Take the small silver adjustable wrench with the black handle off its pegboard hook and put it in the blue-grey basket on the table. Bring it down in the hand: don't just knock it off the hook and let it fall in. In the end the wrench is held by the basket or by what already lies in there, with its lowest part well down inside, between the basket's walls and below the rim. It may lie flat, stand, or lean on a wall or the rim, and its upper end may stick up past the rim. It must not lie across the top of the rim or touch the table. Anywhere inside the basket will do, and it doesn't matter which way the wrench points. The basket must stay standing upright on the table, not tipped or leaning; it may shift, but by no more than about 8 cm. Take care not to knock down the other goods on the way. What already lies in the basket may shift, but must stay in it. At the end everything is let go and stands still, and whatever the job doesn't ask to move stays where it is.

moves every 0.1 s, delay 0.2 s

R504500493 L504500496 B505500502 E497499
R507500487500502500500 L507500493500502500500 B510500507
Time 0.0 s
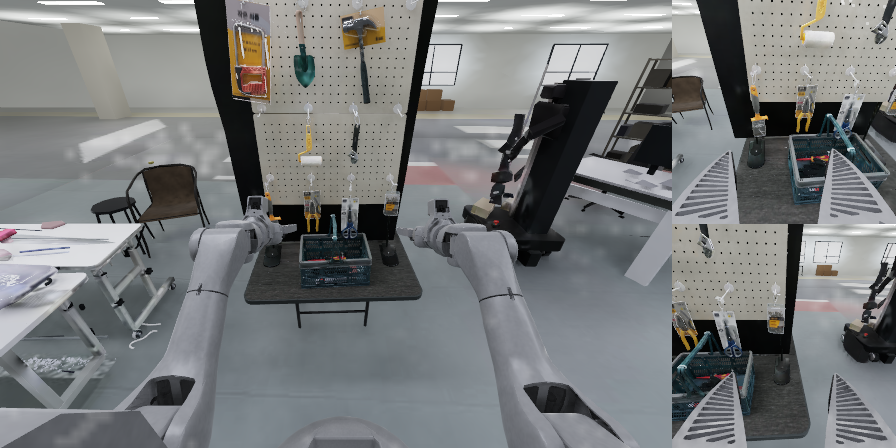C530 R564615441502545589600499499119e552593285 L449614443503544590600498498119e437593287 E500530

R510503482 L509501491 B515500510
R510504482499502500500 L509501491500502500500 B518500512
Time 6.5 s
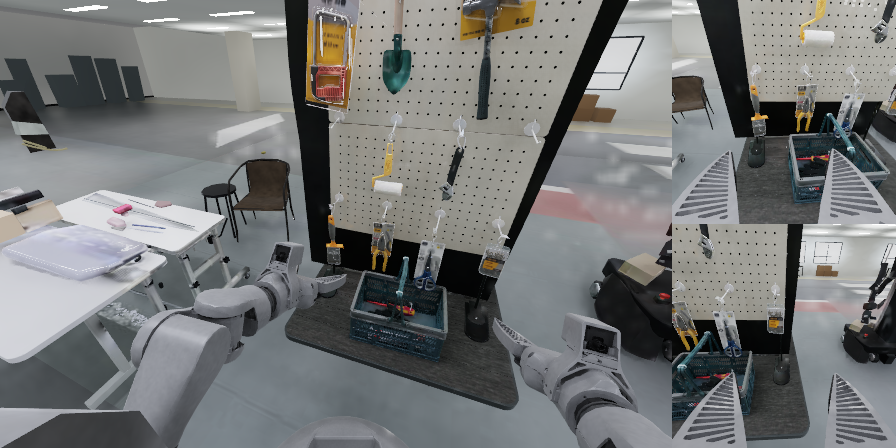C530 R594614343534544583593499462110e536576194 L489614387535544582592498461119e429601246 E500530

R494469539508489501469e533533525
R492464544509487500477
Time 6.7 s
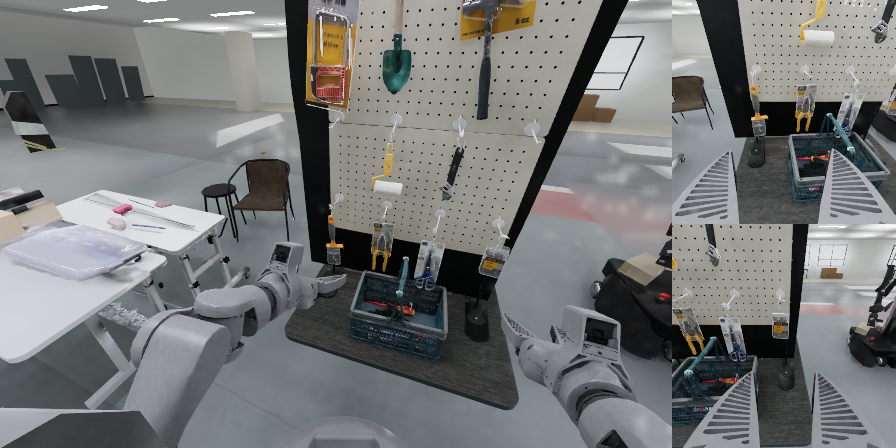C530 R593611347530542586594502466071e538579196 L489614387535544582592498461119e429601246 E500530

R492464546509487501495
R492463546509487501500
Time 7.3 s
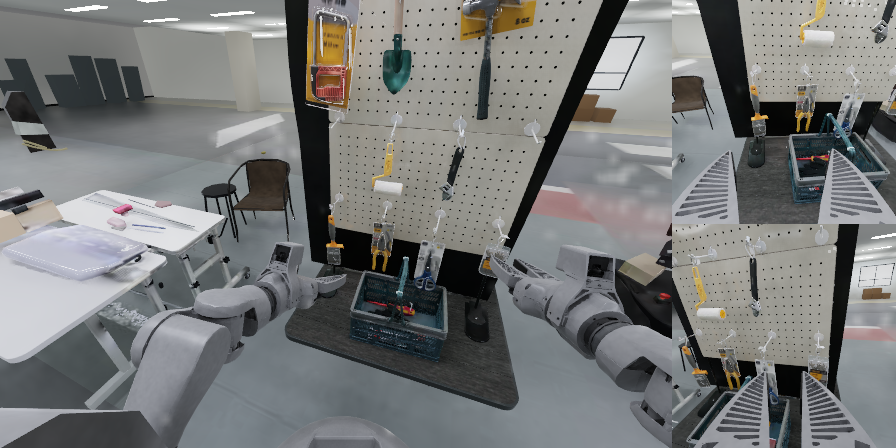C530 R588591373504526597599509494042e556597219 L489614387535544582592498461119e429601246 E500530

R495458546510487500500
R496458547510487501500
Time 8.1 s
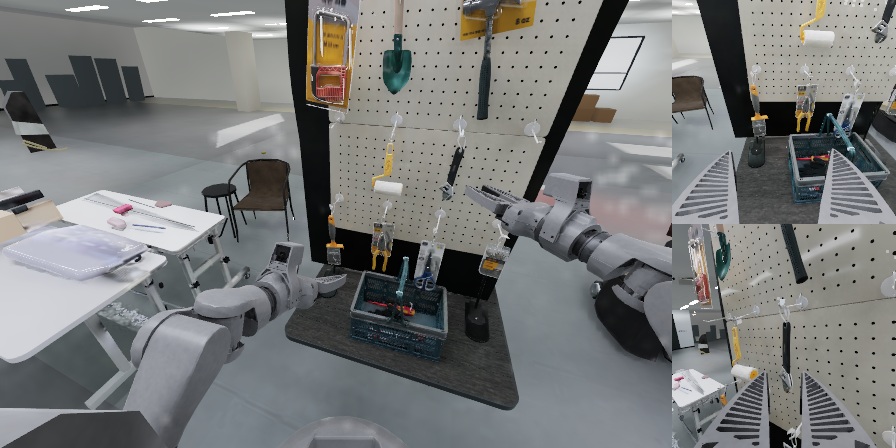C530 R582563407466500594594509534042e579600260 L489614387535544582592498461119e429601246 E500530

R500472526506494500500
R500484514504497500500
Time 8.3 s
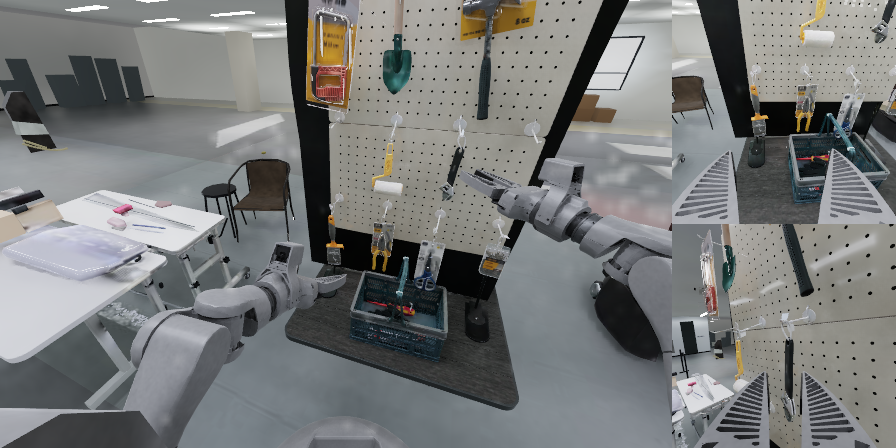C530 R580556415459494591590508542042e583597269 L489614387535544582592498461119e429601246 E500530

R502492505
R501498501
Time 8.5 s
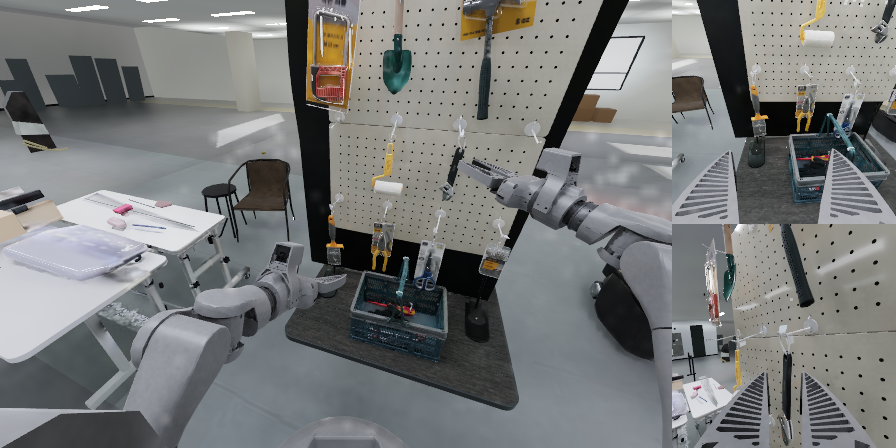C530 R580552419455491589589507545042e584594275 L489614387535544582592498461119e429601246 E500530

hold
hold
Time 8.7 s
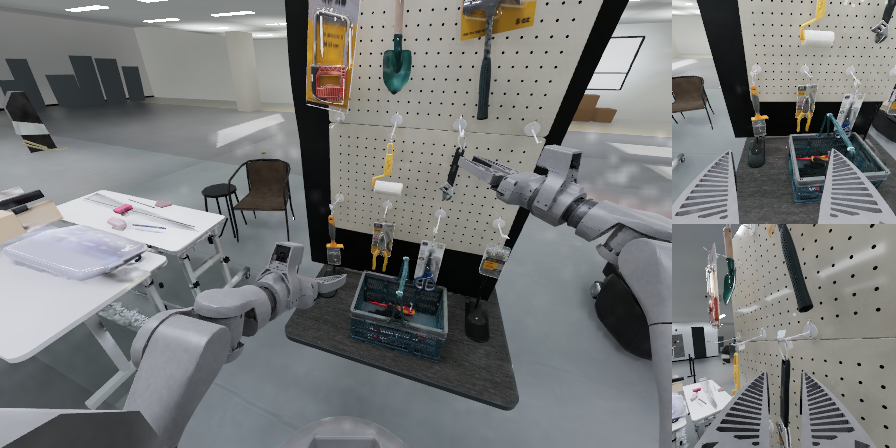C530 R580551420455490589589506546042e584594276 L489614387535544582592498461119e429601246 E500530

R495498510499499500489
R490497520499499501489
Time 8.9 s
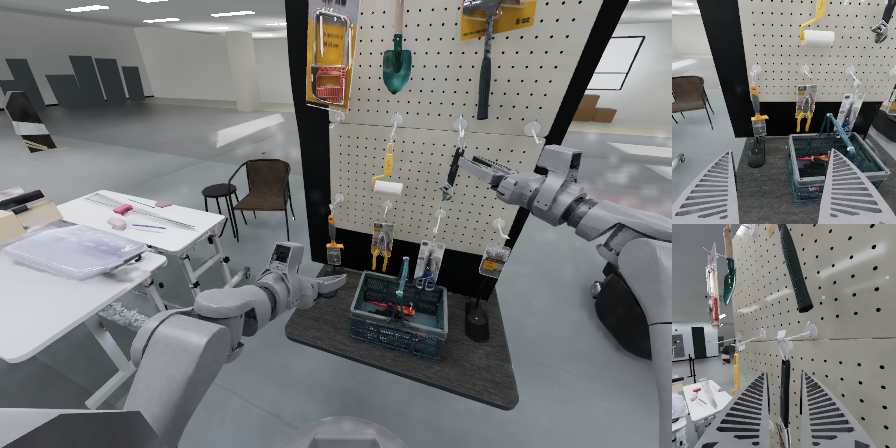C530 R580551420455489589589506546042e584594276 L489614387535544582592498461119e429601246 E500530

R489496526499500501494
R490497527
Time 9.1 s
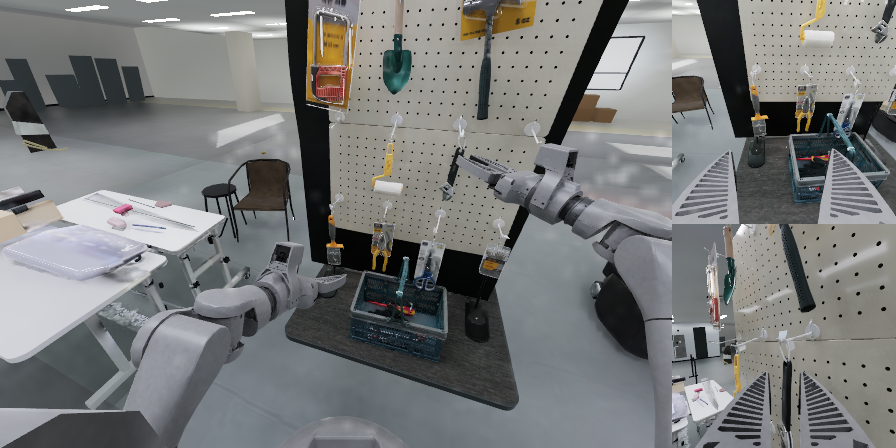C530 R578550422454490588588507547034e584593278 L489614387535544582592498461119e429601246 E500530

R495497516499500500469
R500496506500500500469
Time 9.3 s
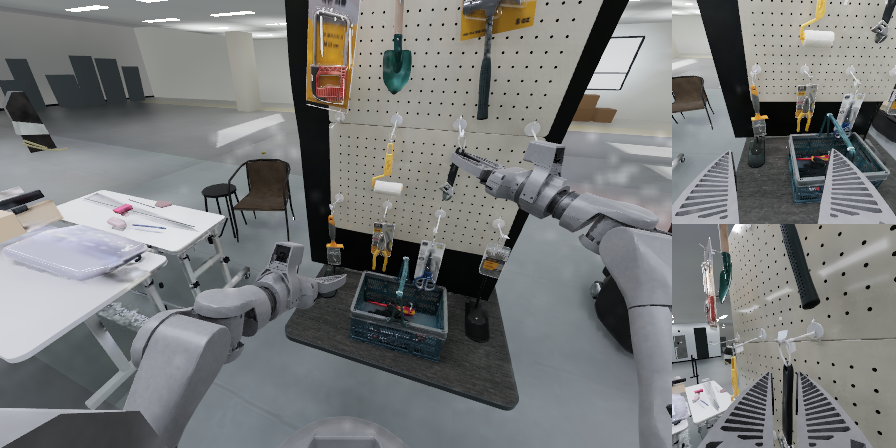C530 R576550427454490588588508547031e583592282 L489614387535544582592498461119e429601246 E500530

R502499501500501500487
R501501500499500500491
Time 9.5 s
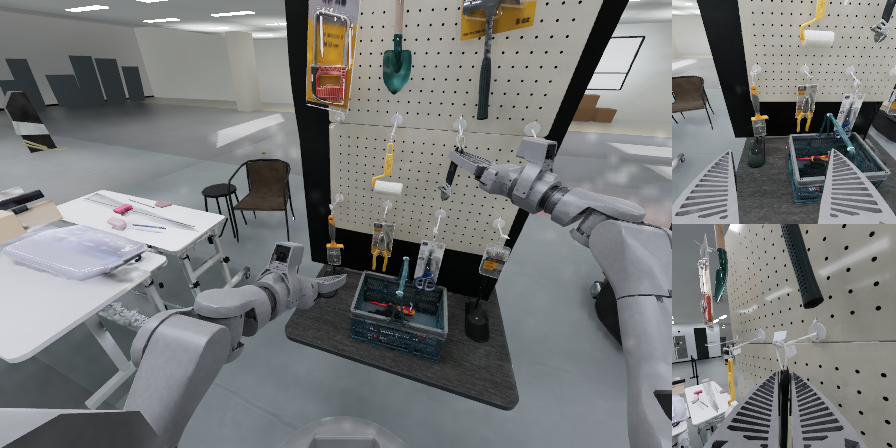C530 R575549430454490588588508547012e583591284 L489614387535544582592498461119e429601246 E500530

R501501500499500500491
R501502500499500500491
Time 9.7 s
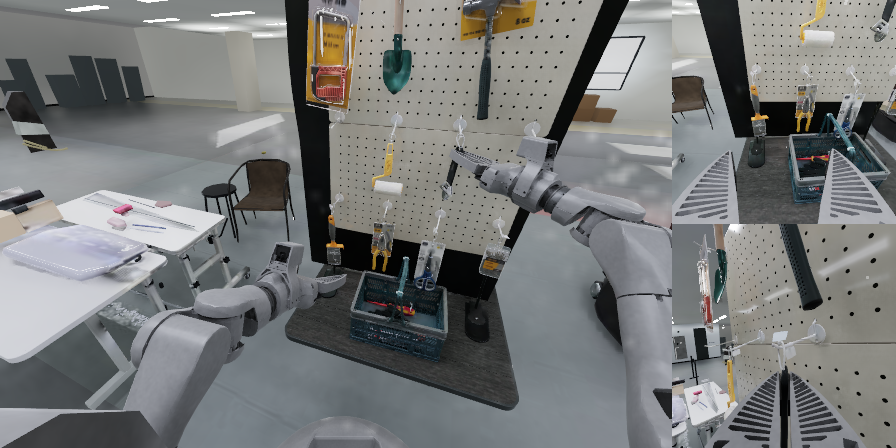C530 R575549430454490588588508547010e583591285 L489614387535544582592498461119e429601246 E500530

hold
hold
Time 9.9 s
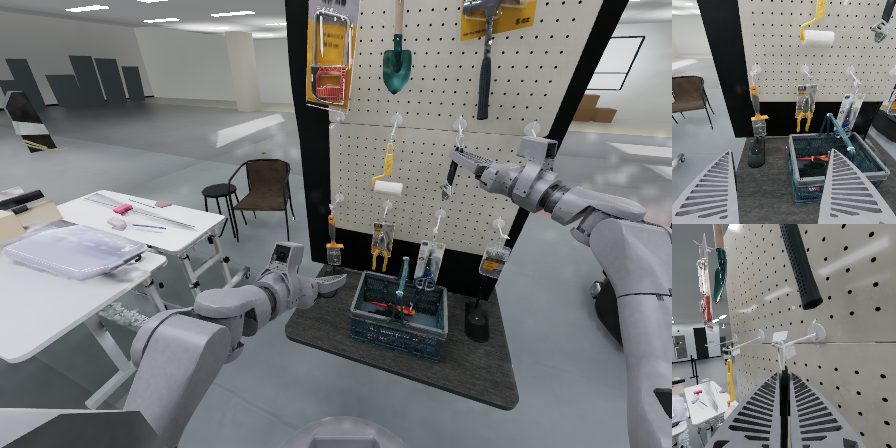C530 R575549430454490588588508547010e583590285 L489614387535544582592498461119e429601246 E500530

hold
hold
hold
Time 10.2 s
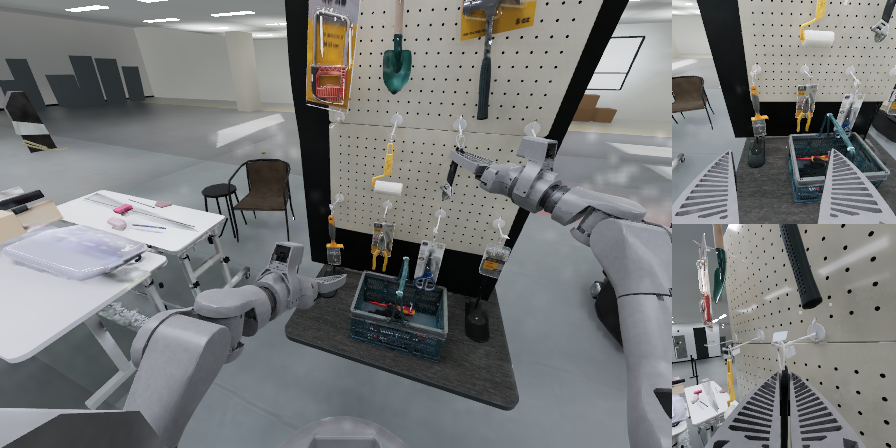C530 R575549430454490588588508547010e583590285 L489614387535544582592498461119e429601246 E500530

R500495497
R499490494
R497490486
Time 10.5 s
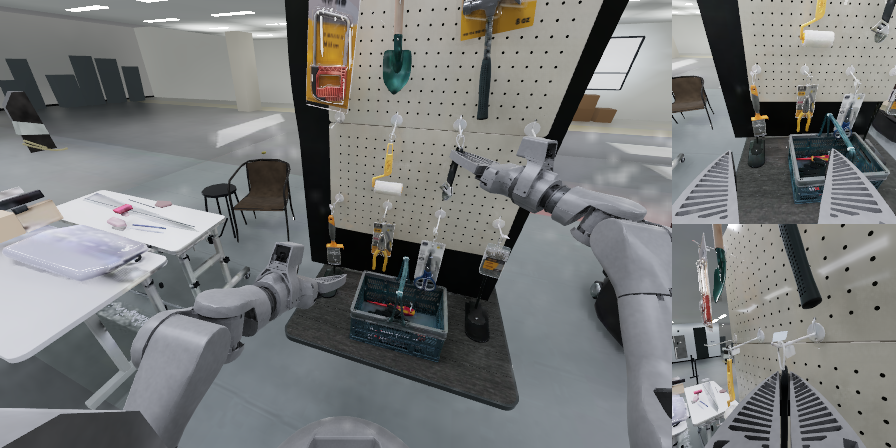C530 R575549430454491588588508547010e583590285 L489614387535544582592498461119e429601246 E500530

R498494479
R495499473
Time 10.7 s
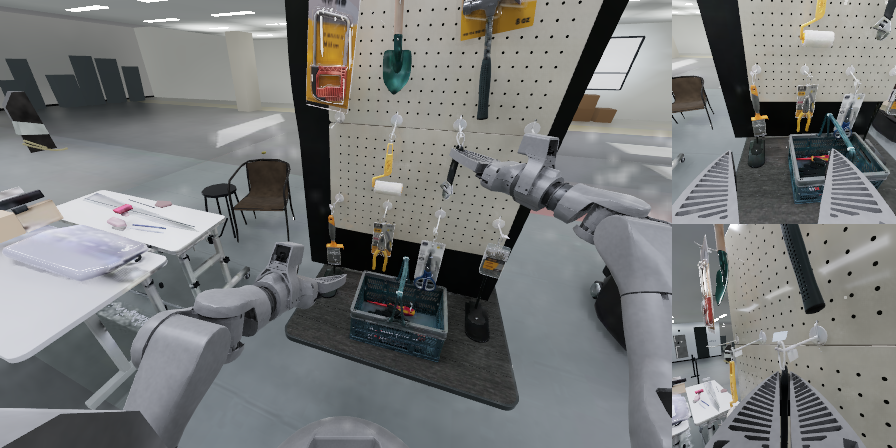C530 R575547428454491588588508547010e583591284 L489614387535544582592498461119e429601246 E500530

R493500470
R492519474500500499491
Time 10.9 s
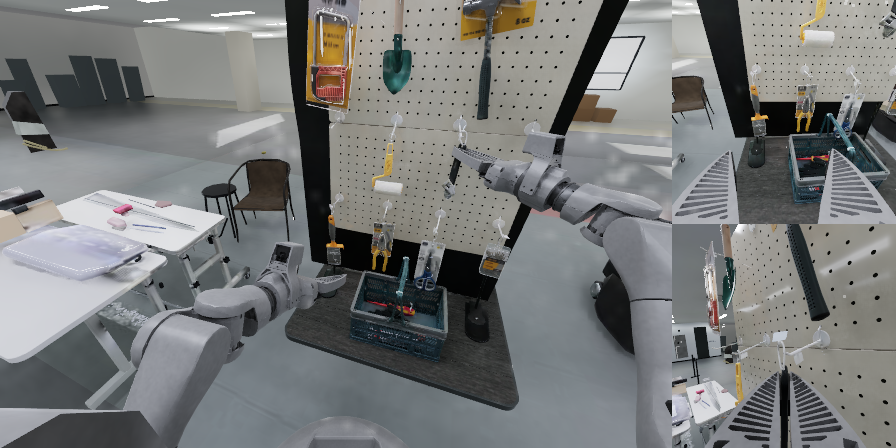C530 R574546424454491588588508547010e583592281 L489614387535544582592498461119e429601246 E500530

R492537479499500498491
R494551488498501498491
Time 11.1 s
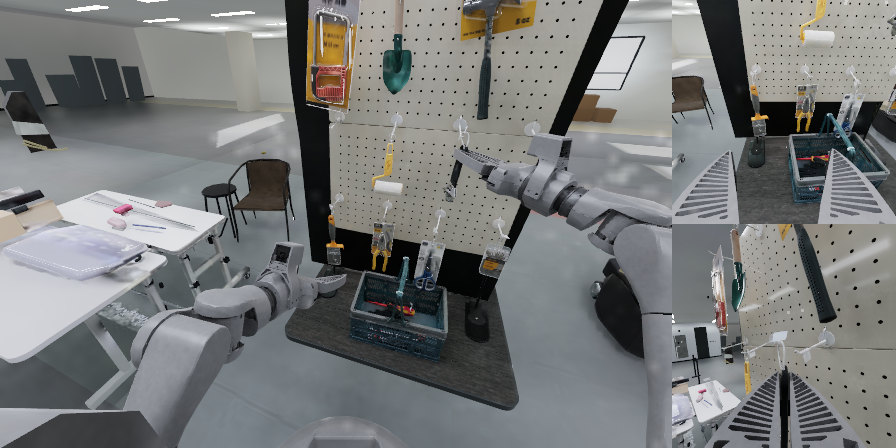C530 R572547418454491588588508547010e582594276 L489614387535544582592498461119e429601246 E500530

R494556494498501497491
R494560498498500497491
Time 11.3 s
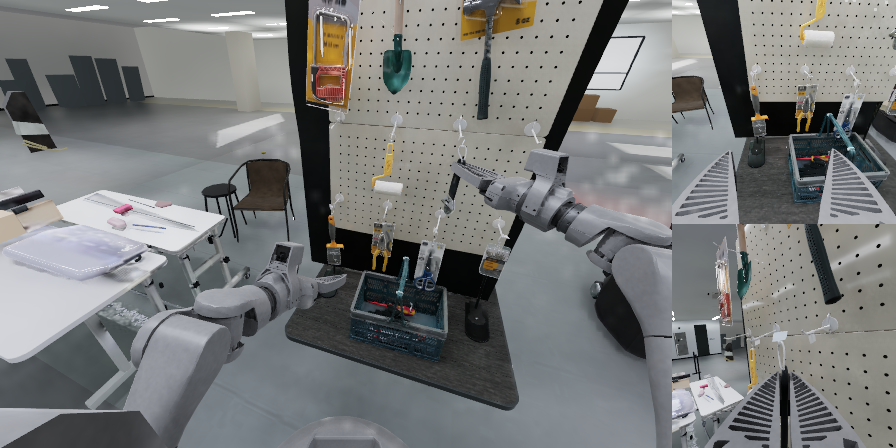C530 R571555415454493588588507546010e581597270 L489614387535544582592498461119e429601246 E500530

R495559498498500497491
R495559498498500497491
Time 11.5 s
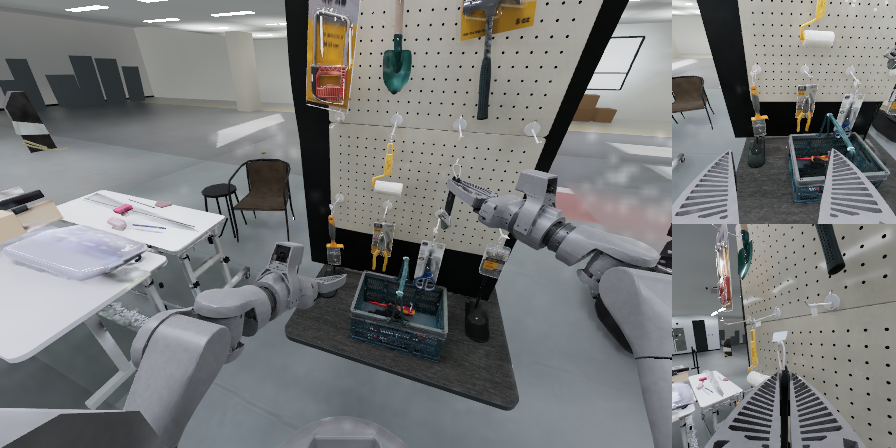C530 R570567414454495589589506546010e579599265 L489614387535544582592498461119e429601246 E500530

R494558498498500497491
R494558498498500497491
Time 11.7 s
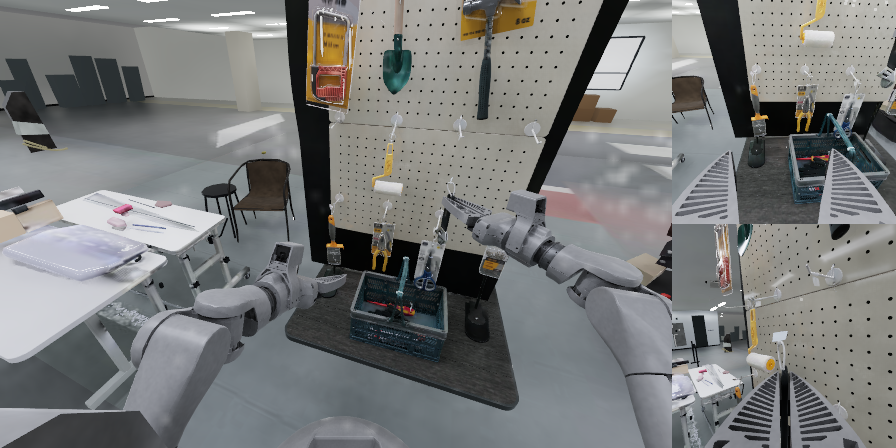C530 R569579414454498589589505546010e577600262 L489614387535544582592498461119e429601246 E500530

R494557498498500497491
R494557498498500497491
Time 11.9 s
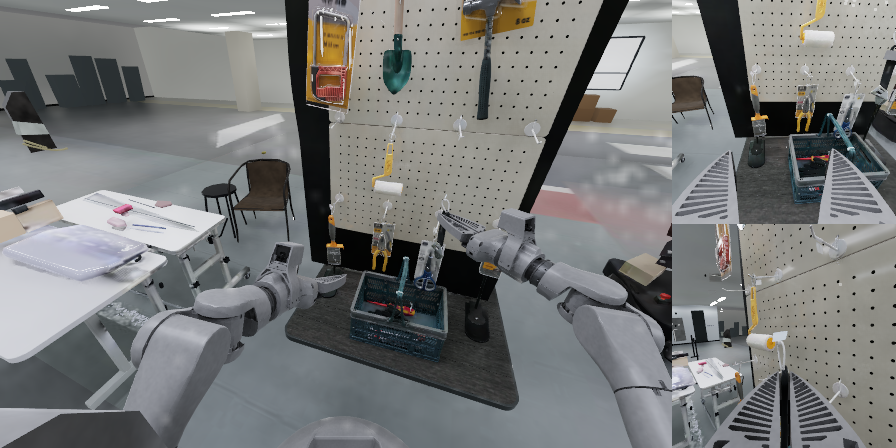C530 R568590414454501589589504546010e576601260 L489614387535544582592498461119e429601246 E500530

R494557498498500497491
R494556499498500497491
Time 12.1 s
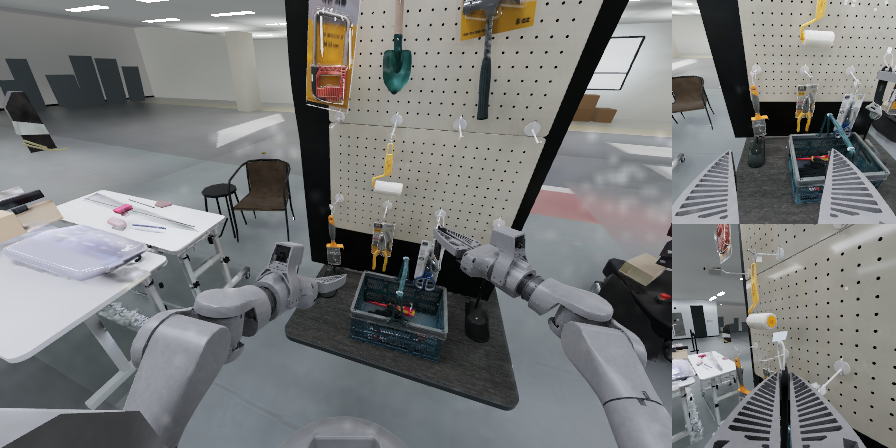C530 R568602414454503589589503546010e574601259 L489614387535544582592498461119e429601246 E500530

R494553500499500497491
R495539500
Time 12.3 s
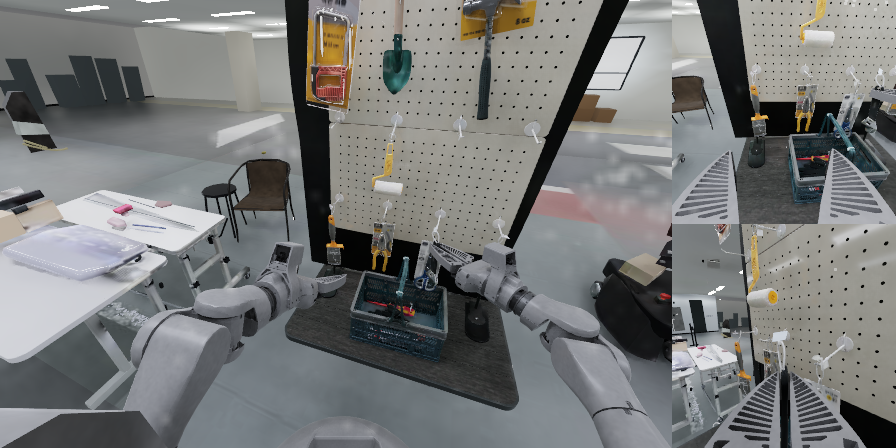C530 R567615413455506589589503545010e573601260 L489614387535544582592498461119e429601246 E500530

R495528500500500498491
R496512501
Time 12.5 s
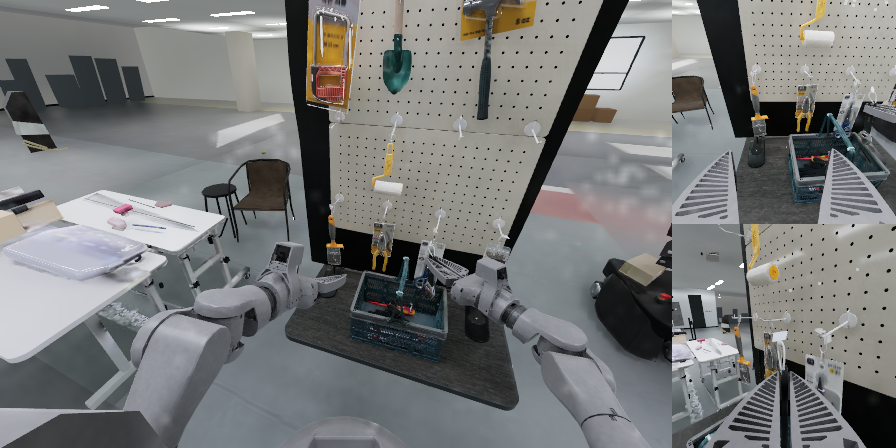C530 R566625413455508589589502545010e571601261 L489614387535544582592498461119e429601246 E500530

R498502501
R499496501
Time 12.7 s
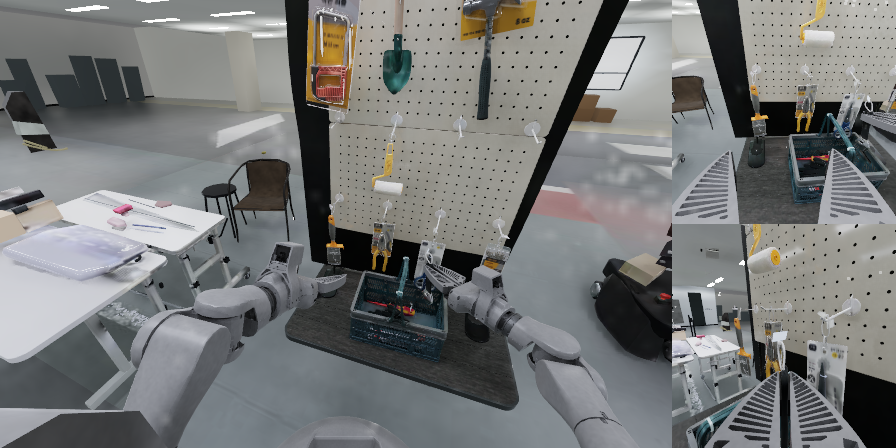C530 R565631413455510589589501545010e571601262 L489614387535544582592498461119e429601246 E500530

R498497501
R498497501
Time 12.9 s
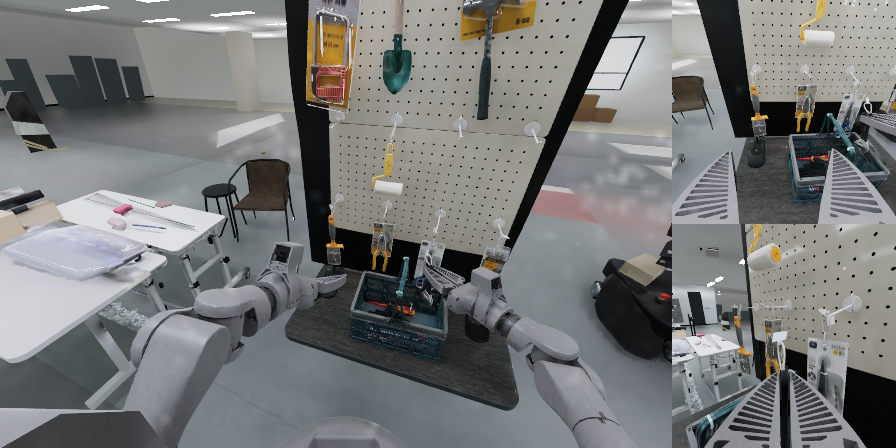C530 R565631413455510589589501545010e571601263 L489614387535544582592498461119e429601246 E500530

R498496501
R499498501
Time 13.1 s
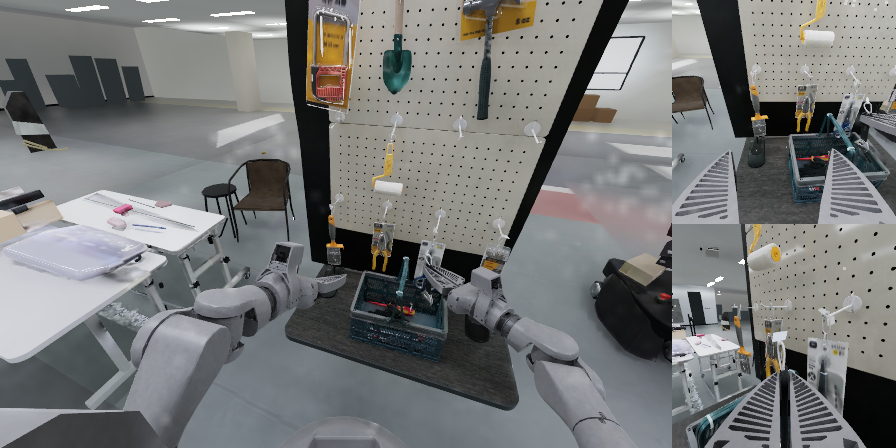C530 R565631413455510589589501545010e571601263 L489614387535544582592498461119e429601246 E500530

hold
hold
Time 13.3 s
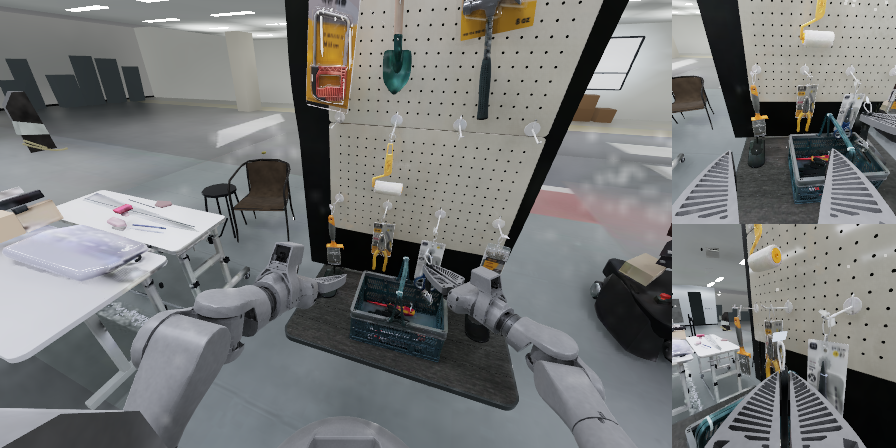C530 R565631413455509589589501545010e571601263 L489614387535544582592498461119e429601246 E500530

hold
hold
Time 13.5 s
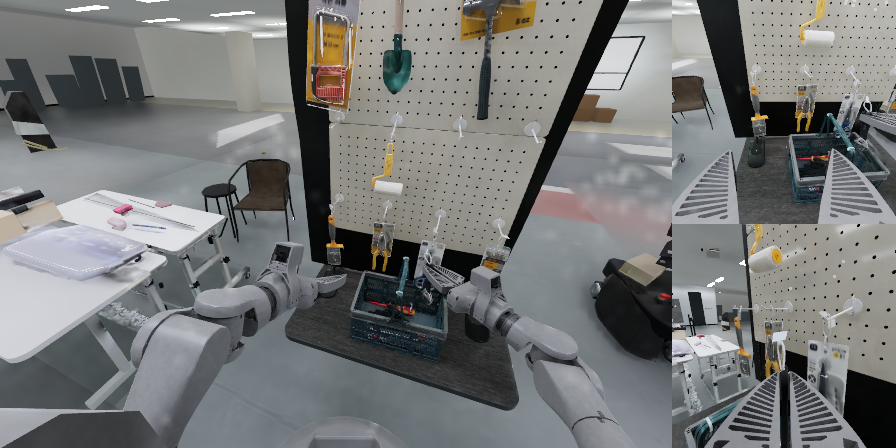C530 R565630413455509589589500545010e571601263 L489614387535544582592498461119e429601246 E500530

R500511499498500499491
R501522499496500498491
R502536499494500497491
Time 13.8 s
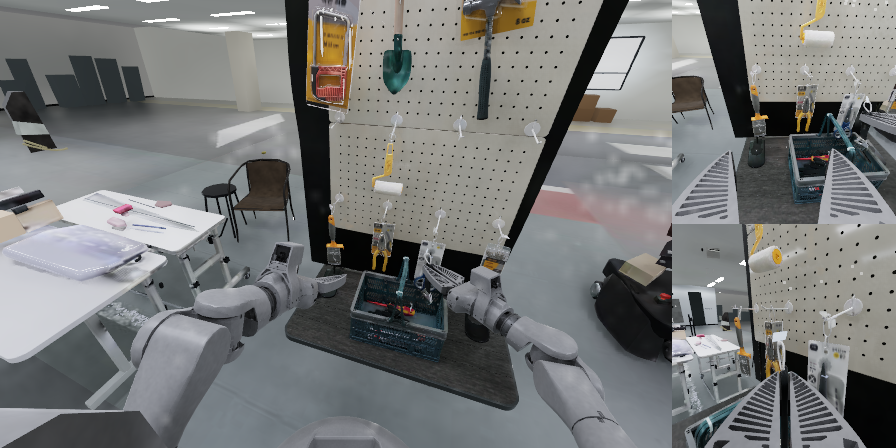C530 R565631413455510589589500545010e571601263 L489614387535544582592498461119e429601246 E500530

R503544500492500496491
R502545501491500495491
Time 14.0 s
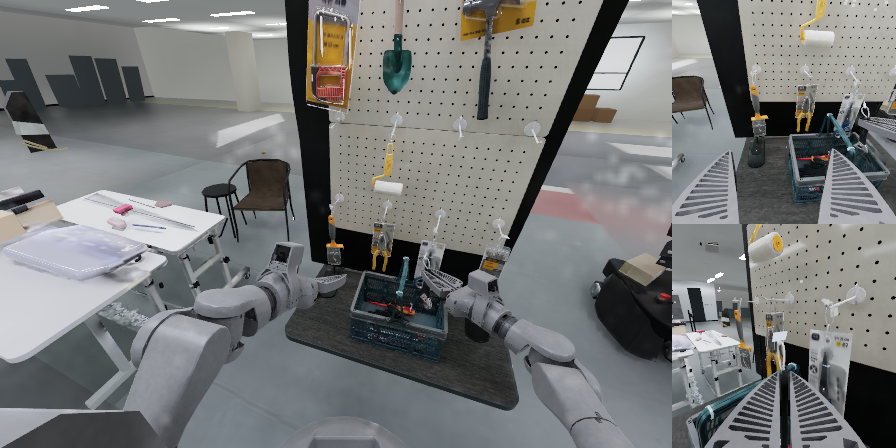C530 R565637413455513588589501545010e571601264 L489614387535544582592498461119e429601246 E500530

R501542503491500495491
R499540505488500494491
